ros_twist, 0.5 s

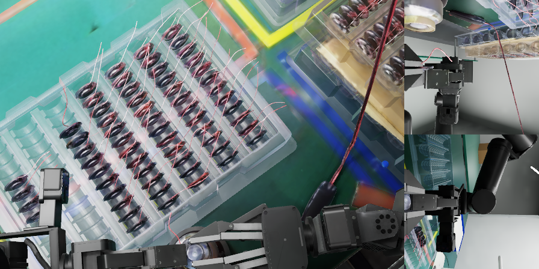R 222 5 162, 49 87 -3, 87 -49 1, 21. L 240 36 146, -50 -86 0, 0 0 100, 3. Camera 187 32 884, 21 -15 -97, -60 -80 0

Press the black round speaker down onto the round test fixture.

right_twist: {linear: {x: 0.000, y: -0.001, z: -0.006}, angular: {x: -0.01, y: 0.01, z: 0.00}}
right_gripper: {position: 0.000}
left_twist: {linear: {x: 0.000, y: -0.001, z: 0.002}, angular: {x: -0.01, y: 0.00, z: 0.00}}
left_gripper: {position: 0.016}
